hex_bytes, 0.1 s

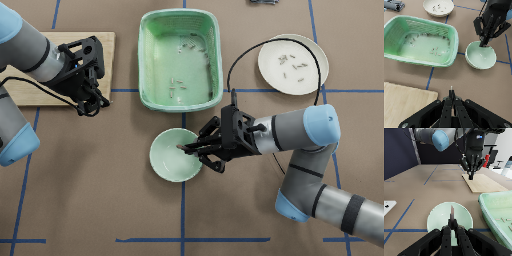R 5 717 212, -82 57 1, 1 0 100, 11. L -203 681 317, 34 94 0, 19 -7 -98, 3. Camera 796, 1 94 35, 100 -1 0

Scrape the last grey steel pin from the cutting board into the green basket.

800800800800800800FFF8C98D088D7F287E867FF0
